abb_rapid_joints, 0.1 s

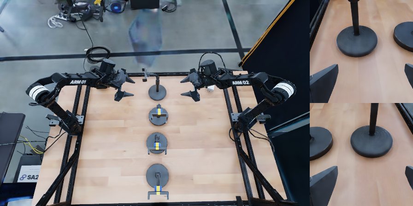R joints -49 91 38 10 -39 -31, 219 -147 92, 5 84 -53, 100 -5 0, 77. L joints 53 94 43 4 46 37, 220 142 94, -4 -85 -53, -100 5 0, 78. Camera -261 18 923, 42 0 -91, -2 -100 0
T_ROB_R: MoveAbsJ [-49.5,90.7,38.0,9.9,-39.4,-30.6], vmax, fine, tool0;
T_ROB_R: g_MoveTo 76.8;
T_ROB_L: MoveAbsJ [53.4,94.0,42.5,4.3,45.7,37.3], vmax, fine, tool0;
T_ROB_L: g_MoveTo 77.8;

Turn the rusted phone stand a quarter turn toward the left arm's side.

T_ROB_R: MoveAbsJ [-51.2,89.0,38.9,4.7,-42.6,-34.6], vmax, fine, tool0;
T_ROB_R: g_MoveTo 79.6;
T_ROB_L: MoveAbsJ [53.5,90.1,40.4,3.7,43.7,35.3], vmax, fine, tool0;
T_ROB_L: g_MoveTo 79.4;
